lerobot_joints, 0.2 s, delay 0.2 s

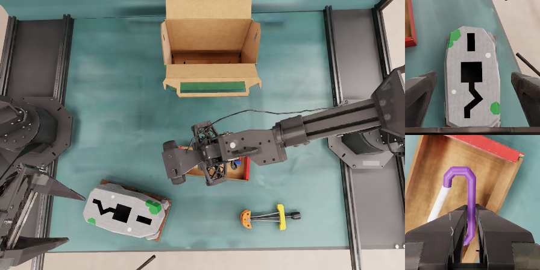R joints 10 24 10 -5 42 -3, -67 2 33, 3 25 -97, 96 27 10, 5. L joints -63 -33 42 41 53 -63, -203 240 240, -22 -70 -68, -96 29 0, 69. Camera -137 12 681, 19 -2 -98, 0 -100 2
{"right_j1.pos": 9.9, "right_j2.pos": 23.6, "right_j3.pos": 10.0, "right_j4.pos": -4.6, "right_j5.pos": 41.9, "right_j6.pos": -3.5, "right_grip.pos": 7, "left_j1.pos": -62.6, "left_j2.pos": -32.8, "left_j3.pos": 41.9, "left_j4.pos": 41.1, "left_j5.pos": 52.5, "left_j6.pos": -62.5, "left_grip.pos": 98}

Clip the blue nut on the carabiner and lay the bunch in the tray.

{"right_j1.pos": 11.2, "right_j2.pos": 24.0, "right_j3.pos": 9.7, "right_j4.pos": -5.3, "right_j5.pos": 43.4, "right_j6.pos": -2.8, "right_grip.pos": 0, "left_j1.pos": -62.4, "left_j2.pos": -31.4, "left_j3.pos": 40.8, "left_j4.pos": 41.5, "left_j5.pos": 52.8, "left_j6.pos": -62.4, "left_grip.pos": 100}
